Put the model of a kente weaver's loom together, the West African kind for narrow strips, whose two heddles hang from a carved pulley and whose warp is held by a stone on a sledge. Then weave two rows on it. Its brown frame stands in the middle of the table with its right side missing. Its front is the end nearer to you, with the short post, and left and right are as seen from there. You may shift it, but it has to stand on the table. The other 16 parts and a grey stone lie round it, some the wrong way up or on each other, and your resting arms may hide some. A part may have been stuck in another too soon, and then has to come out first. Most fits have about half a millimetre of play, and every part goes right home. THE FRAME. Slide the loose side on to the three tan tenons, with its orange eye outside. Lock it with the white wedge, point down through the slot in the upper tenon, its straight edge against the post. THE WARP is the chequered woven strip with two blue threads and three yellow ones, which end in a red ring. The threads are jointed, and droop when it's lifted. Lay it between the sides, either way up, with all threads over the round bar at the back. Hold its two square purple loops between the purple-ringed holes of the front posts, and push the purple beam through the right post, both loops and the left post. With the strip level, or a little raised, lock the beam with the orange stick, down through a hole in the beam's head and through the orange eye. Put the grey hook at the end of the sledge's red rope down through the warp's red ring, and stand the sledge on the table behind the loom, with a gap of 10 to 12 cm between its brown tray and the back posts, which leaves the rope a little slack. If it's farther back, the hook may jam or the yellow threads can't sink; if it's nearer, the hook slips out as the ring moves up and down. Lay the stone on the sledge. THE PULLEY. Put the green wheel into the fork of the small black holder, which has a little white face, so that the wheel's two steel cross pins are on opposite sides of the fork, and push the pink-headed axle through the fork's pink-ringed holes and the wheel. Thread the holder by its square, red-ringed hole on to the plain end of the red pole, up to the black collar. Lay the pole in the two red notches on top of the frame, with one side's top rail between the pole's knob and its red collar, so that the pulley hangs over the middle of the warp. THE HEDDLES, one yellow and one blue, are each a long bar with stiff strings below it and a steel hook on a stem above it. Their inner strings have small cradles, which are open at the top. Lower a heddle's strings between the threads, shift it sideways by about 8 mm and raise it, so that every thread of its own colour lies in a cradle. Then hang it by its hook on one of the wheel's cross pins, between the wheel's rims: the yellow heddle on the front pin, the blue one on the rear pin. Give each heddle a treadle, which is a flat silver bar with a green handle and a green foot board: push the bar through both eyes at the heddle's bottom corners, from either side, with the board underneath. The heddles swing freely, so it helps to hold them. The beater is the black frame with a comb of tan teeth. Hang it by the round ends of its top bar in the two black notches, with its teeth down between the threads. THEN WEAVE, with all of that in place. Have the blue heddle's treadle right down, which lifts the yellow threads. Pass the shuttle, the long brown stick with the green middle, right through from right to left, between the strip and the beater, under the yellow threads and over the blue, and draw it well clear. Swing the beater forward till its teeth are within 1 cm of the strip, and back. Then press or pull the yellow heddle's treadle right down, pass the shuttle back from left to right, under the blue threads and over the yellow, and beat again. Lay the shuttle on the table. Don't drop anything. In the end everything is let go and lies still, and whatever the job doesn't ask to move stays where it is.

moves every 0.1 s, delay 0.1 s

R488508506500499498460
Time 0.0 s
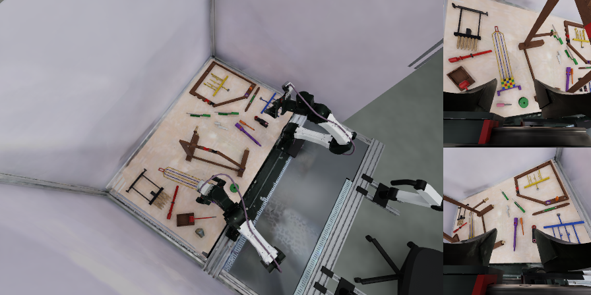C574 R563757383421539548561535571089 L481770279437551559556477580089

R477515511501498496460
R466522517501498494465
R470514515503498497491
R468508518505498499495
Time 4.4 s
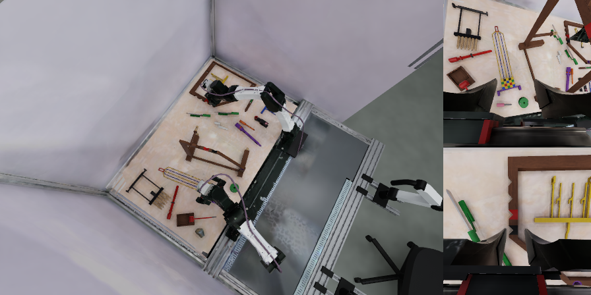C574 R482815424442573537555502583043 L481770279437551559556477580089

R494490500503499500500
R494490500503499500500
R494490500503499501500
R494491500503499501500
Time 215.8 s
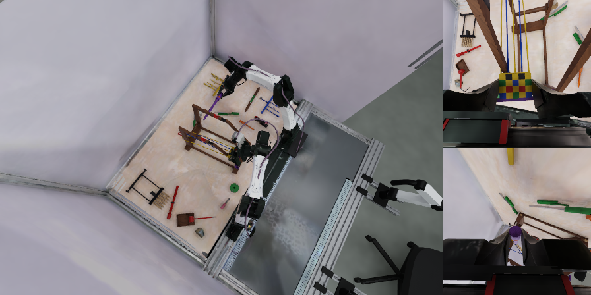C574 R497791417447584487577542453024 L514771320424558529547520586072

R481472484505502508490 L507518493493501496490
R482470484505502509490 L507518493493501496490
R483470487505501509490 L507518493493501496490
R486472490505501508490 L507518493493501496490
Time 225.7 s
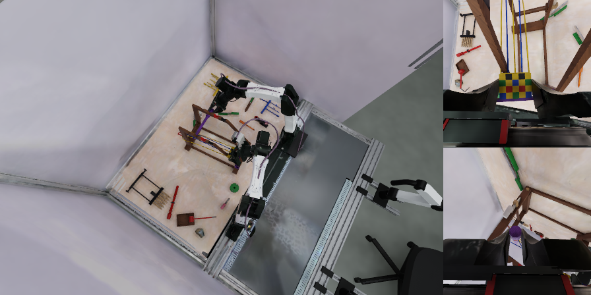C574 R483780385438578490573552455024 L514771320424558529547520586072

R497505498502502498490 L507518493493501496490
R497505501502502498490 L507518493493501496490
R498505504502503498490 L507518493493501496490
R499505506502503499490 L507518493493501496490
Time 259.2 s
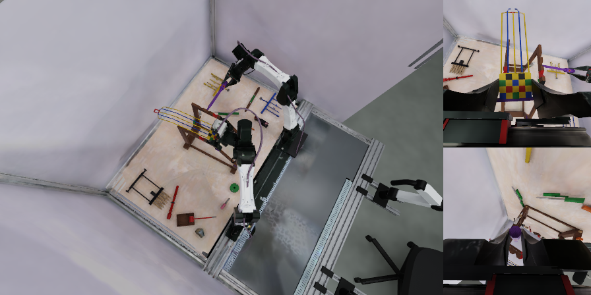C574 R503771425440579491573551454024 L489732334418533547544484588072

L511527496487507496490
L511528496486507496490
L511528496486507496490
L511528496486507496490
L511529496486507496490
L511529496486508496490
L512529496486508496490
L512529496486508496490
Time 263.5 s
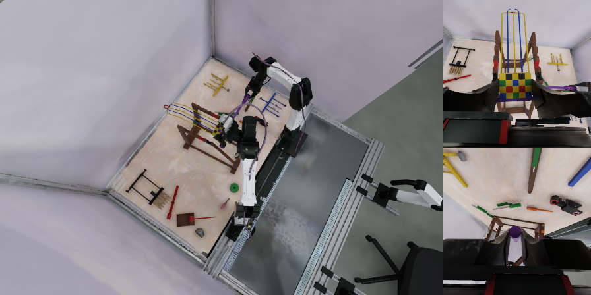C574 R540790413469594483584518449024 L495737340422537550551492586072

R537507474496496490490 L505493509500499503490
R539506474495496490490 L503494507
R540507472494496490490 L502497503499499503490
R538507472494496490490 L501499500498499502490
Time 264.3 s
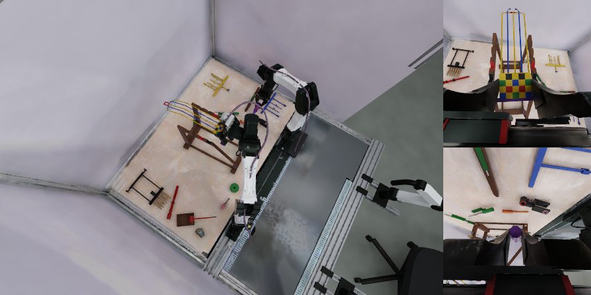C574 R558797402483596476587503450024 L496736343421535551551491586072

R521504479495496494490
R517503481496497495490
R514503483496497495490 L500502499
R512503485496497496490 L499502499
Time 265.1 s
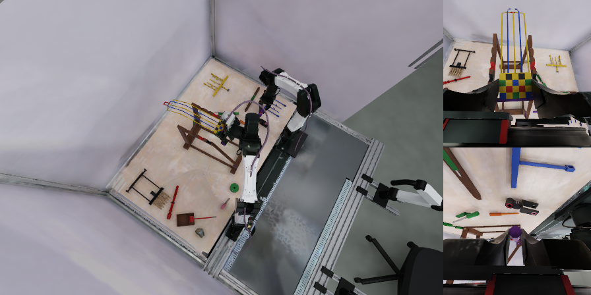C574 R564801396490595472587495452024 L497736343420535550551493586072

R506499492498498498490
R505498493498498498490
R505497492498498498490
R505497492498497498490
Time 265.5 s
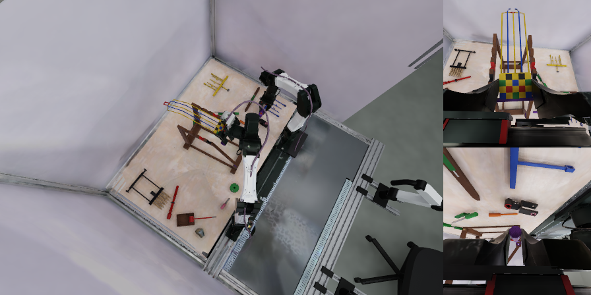C574 R564802395489595472587495452024 L497736343420535550551493586072

R506497492498498498490
R506497492498498498490
R506497492498498498490
R506497492498498498490
R506498492498498498490
R505498492498498498490
R505498493497498498490
R505498493497498498490
R505498493498498498490
R505498493498498498490
R505498493498498498490
R505498494497498498490
R505498493497498498490
R505497493498498498490
R504498493497498498490
R504498493497498498490
R505497494497498498490
R505498494497498498490
R505498493497498498490
R504497493497498498490
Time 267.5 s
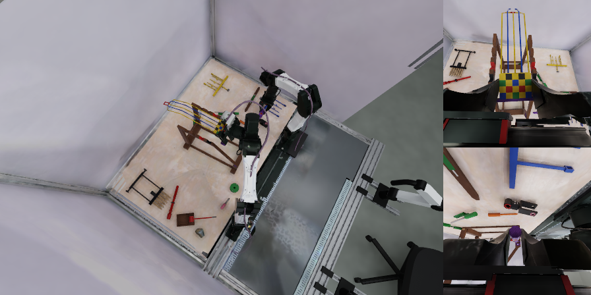C574 R564802395490596472588496452024 L497736343420535550551494586072

R504498493497498498490
R504498493497499498490
R504498493497499498490
R504498493497499498490
R504498493497499498490
R504498493497499498490
R504498494497499498490
R504498495498499498490
R503498497
R502499498
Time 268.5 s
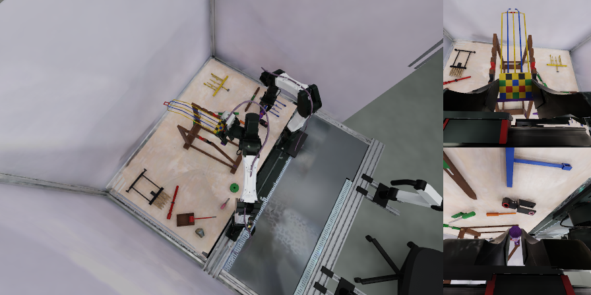C574 R565801394491595471588494452024 L497736343420535550551494586072

R502499498
R502499499
R501499499
R501499499
R501499499
R501499499
R501499499
R501499499
hold
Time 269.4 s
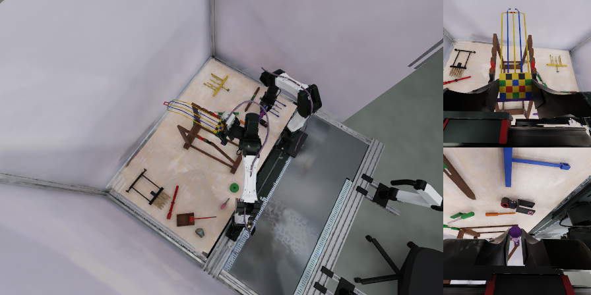C574 R565801394491595470588493453024 L497736343420535550551494586072

hold
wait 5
L501507499
L503515499
L503522498499500501490
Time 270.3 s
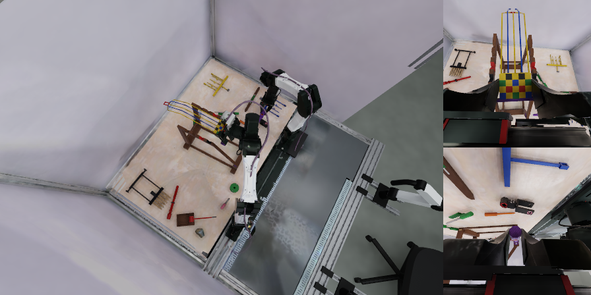C574 R565801393492595470588493453024 L497737343420535549551494586072

L504520497
L504511496505500501490
L505504496508500501490
L505502495508499501490
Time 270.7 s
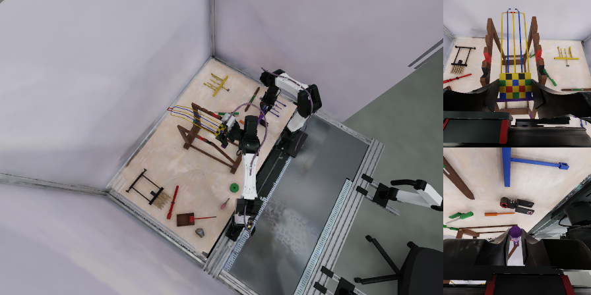C574 R565801393492595470588493453024 L497748343421538547551501586072

L505503495507499501490
L507506495506499500490
L508510492506498500490
L511510491506498499490
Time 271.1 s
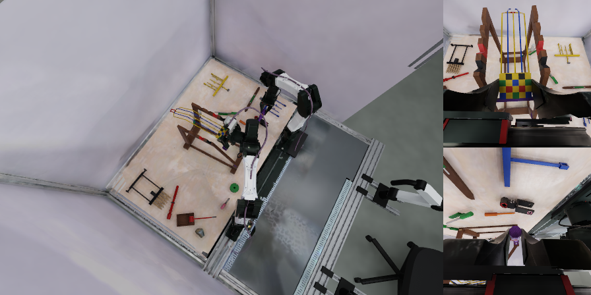C574 R565801393492595470588493453024 L500755342422539549553501585072

L512509489507497498490
L513508489507496498490
L512509488507496498490
L512511487506496498490
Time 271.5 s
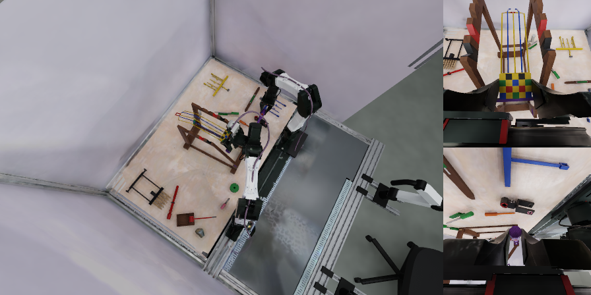C574 R565801394492595470588493453024 L504762340423541549554501584072

L511512486505496498490
L511512487505496498490
L511512486505496499490
L510512486504495499490
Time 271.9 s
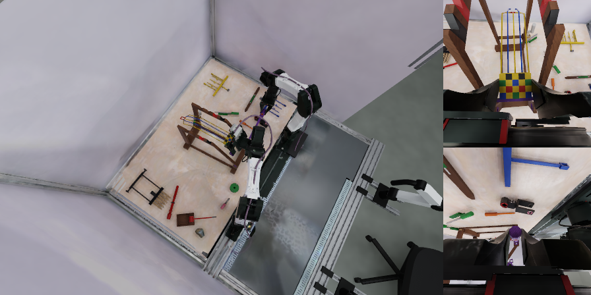C574 R565801394492595470588493453024 L509768338424543549554499584072

L508511486504495499490
L503503489504495500490
L500505488502496501490
L500506488501496501490
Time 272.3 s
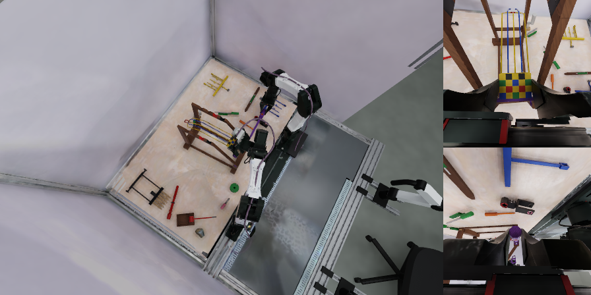C574 R565801394492595470588493453024 L513774337426545549553496584072

L499505488501496502490
L500505489501497502490
L499505490501497502490
L499505490501497502490
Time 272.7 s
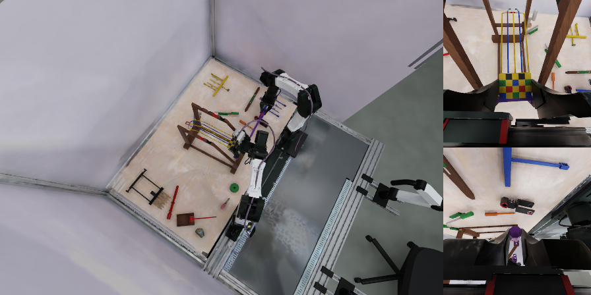C574 R565801394492595470588493453024 L514776336426546549553496585072

L499504491501497501490
L500504492502497501490
L500505492501497501490
L500505492501497501490
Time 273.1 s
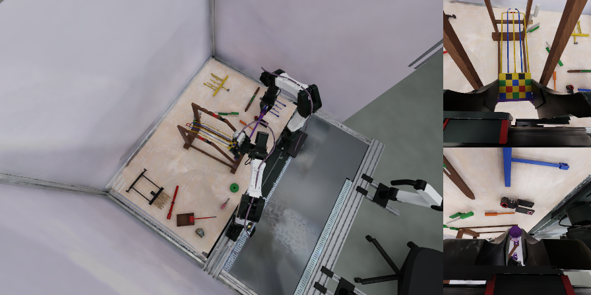C574 R565801394492595470588493453024 L515778335426547548552495585072

L499502493501497502490
L498501493500497502490
L497502493500498503490
L497502493499498503490
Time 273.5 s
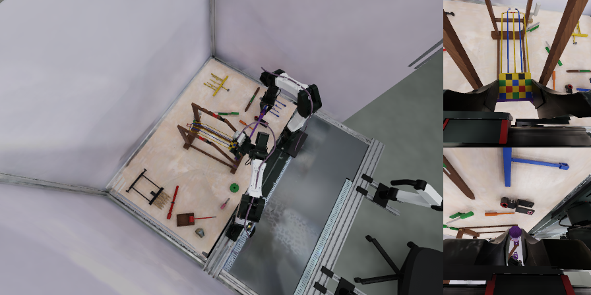C574 R565801394492595470588493453024 L516779335426547548552494585072

L497501493499498503490
L497500494500498503490
L497500494500498503490
L497500494500498503490
L497500494500498503490
L497500494500498503490
L497499494500498503490
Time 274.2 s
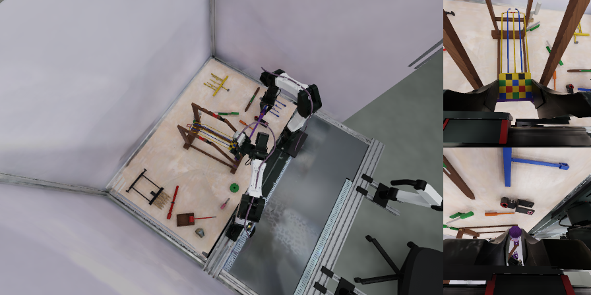C574 R565801394492595470588493453024 L516780334426547548552495585072

L497498495
L497497497
L497497497
L498497497
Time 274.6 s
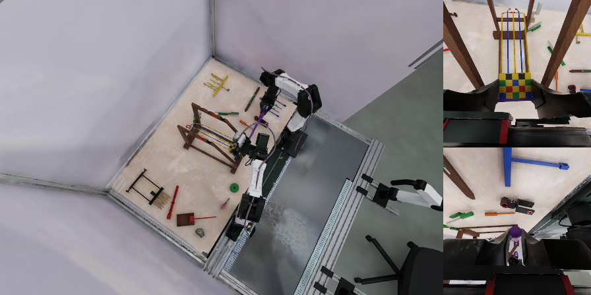C574 R565801394492595470588493453024 L515780333425546547551496586072

L498497498
L498497498
L498497498
L498497498
L498497498
L498497498
L498498498
L499498498
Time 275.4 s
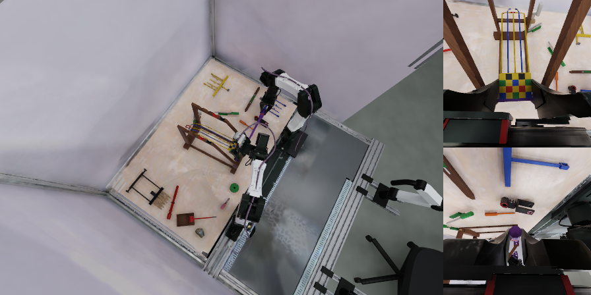C574 R565801394492595470588493453024 L515780333424545547551496586072

L499498498
L499499498
L499498498
L499498498
L499498498
L500498498
L499498498
L499498498
L499498499
L500498499
L500498499
L500498499
L499498499
L499498499
L500498499
L500498499
L500498499
L500498499
L500498499
L500498499
L500498499
hold
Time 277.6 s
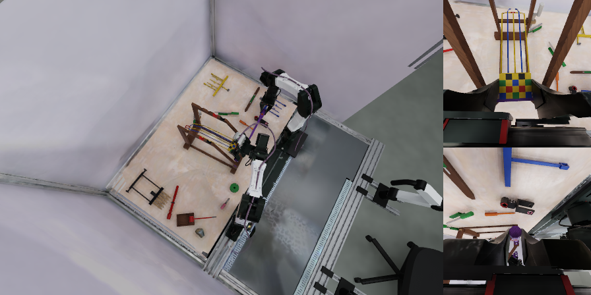C574 R565801394492595470588493453024 L515779333424545547551496586072

hold
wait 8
L500503500
L501505500499500499490
L502506499
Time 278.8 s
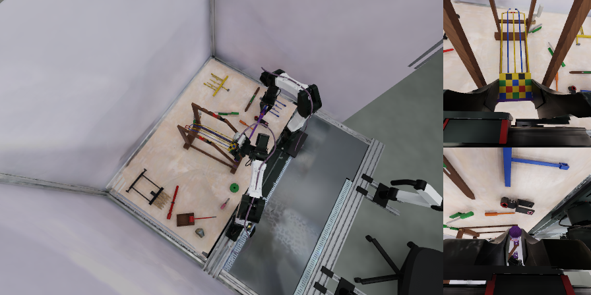C574 R565801394492595470588493453024 L515779333424545547551496586072

L502506500
L503508499499501498490
L503509499
L503509499
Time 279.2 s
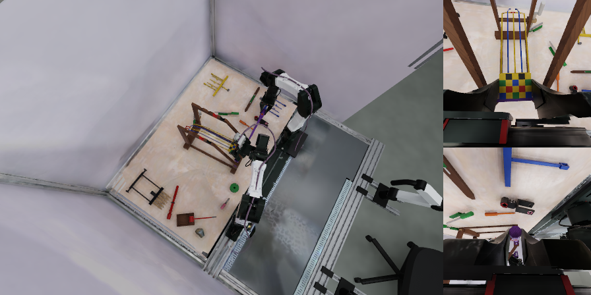C574 R565801394492595470588493453024 L515780332424546546550496586072

L504508501499501497490
L504505502500501497490
L504504503500501497490
L504504503500501497490
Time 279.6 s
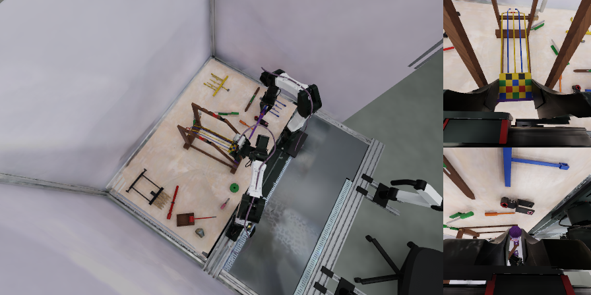C574 R565801394492595470588493453024 L515782331424546546550497586072

L504504503
L504504503
L504504503
L503504503
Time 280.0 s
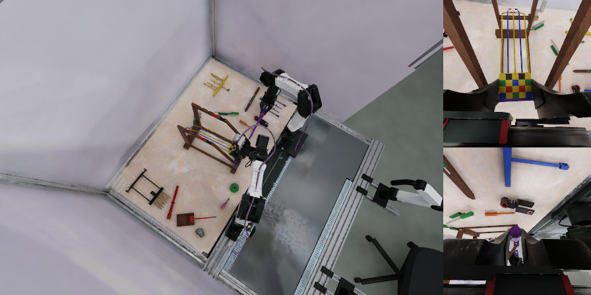C574 R565801394492595470588493453024 L515782331424546546550497586072

L503504503
L503503502
L503503502
L503503502
L502503502
L503503502
L503503502
L503503502
L502503502
L502503502
L502502502
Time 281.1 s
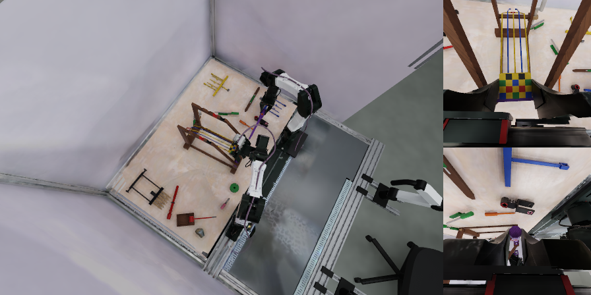C574 R565801394492595470588493453024 L515782331425547546550496586072

L502502502
L502502502
L501502502
L502502502
L502502502
L501502502
L501502502
L502502502
L502502502
L501502502
L501502502
L502502502
L501502502
L501502502
L502502502
L502502502
L501502502
L501502502
L501502502
L501502502
L501502502
L501501502
L501501502
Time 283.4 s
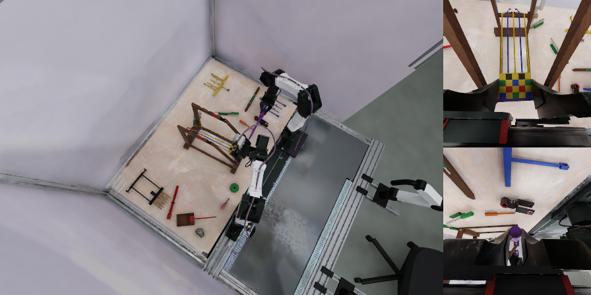C574 R565801394492595470588493453024 L516782331425548546551496586072

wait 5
L500501502
L500502502
L501503502
L501504502
L501504502
L500503502
L500503502
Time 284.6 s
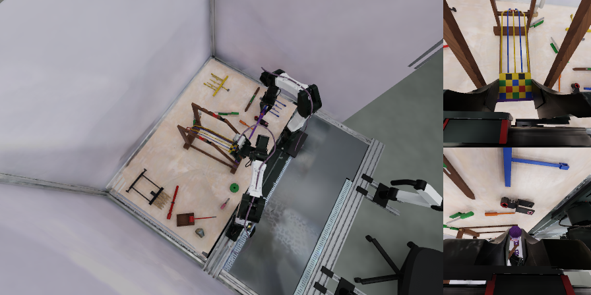C574 R565801394492595470588493453024 L516783331426548546551496586072

L500503502
L500503502
L500503501
L500503501
L500502501
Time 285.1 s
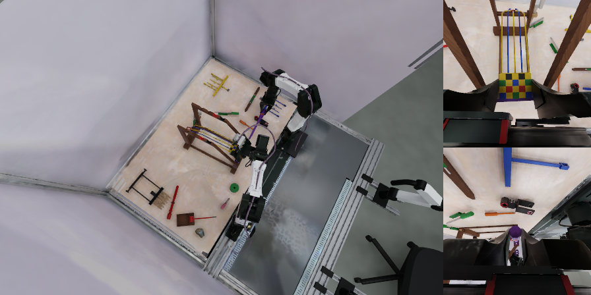C574 R565801394492595470588493453024 L516783332426548547551495586072

L500502500
L500502500
L500502500
L500502500
L500502500
L500502500
L500502500
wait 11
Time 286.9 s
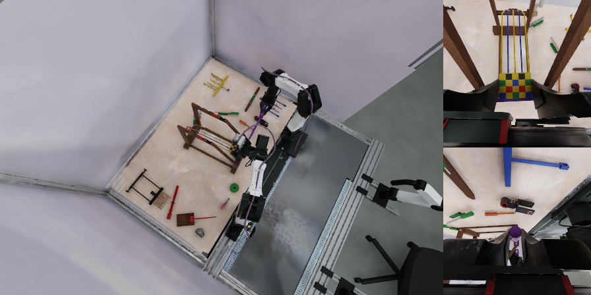C574 R565801394492595470588493453024 L516784332426548546551496586072

L499500499
L499500498
hold
L499499499
L500497500
L500497500
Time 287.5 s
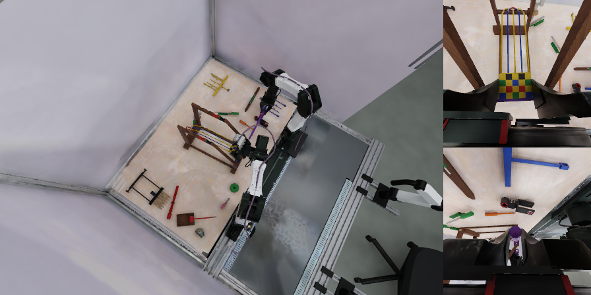C574 R565801394492595470588493453024 L516785332426548546551496586072

L499497500
L499497500
L499497499
L499497500
L499497500
L500497500
L500497500
L499497499
L499497499
L499497499
L500497500
L500497499
L499497499
L499497499
L499497499
L500497500
L499497499
L500497500
L500497500
L499497499
L500497500
L499499499
L500501500
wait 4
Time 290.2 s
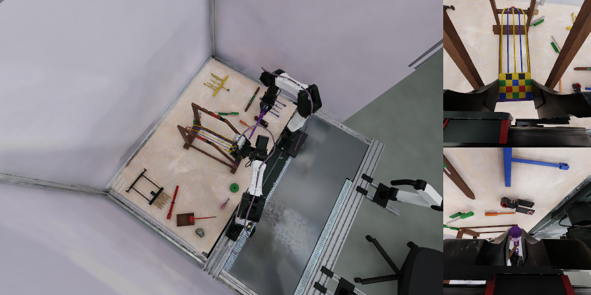C574 R565801394492595470588493453024 L516785332426548546551496586072

L499504500
L499509500500500499490
L499513500
L500514500499500498490
L500516500
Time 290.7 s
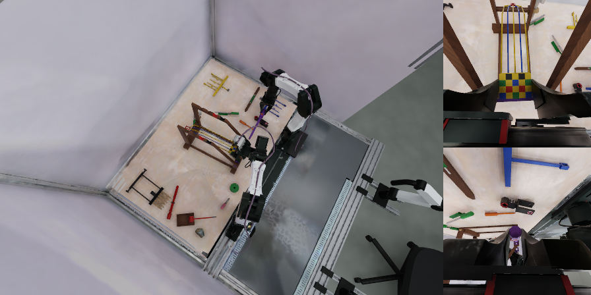C574 R565801394492595470588493453024 L516787332426548547551495586072

L500517500498500498490
L500519500497500498490
L500518500497500498490
L499516501498500498490
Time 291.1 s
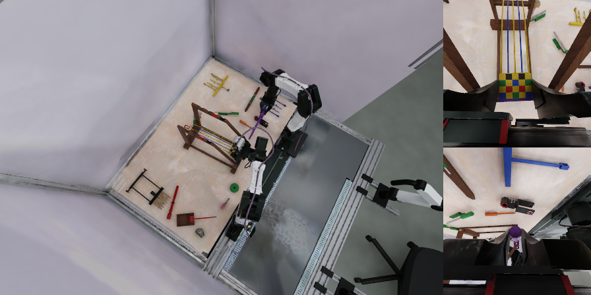C574 R565801394492595470588493453024 L517791331427549547551495586072

L499514501
L498514501499499498490
L498514501
L498511501499499498490
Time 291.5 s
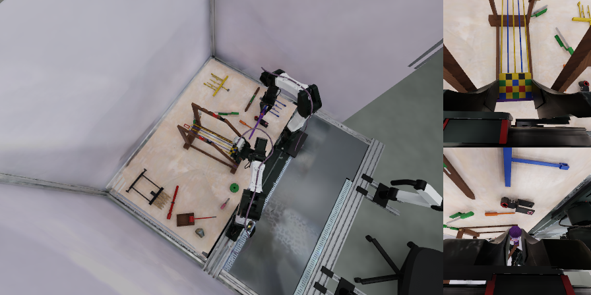C574 R565801394492595470588493453024 L517794331427550546552496585072

L498508501
L498505500
L497504500
L497504500
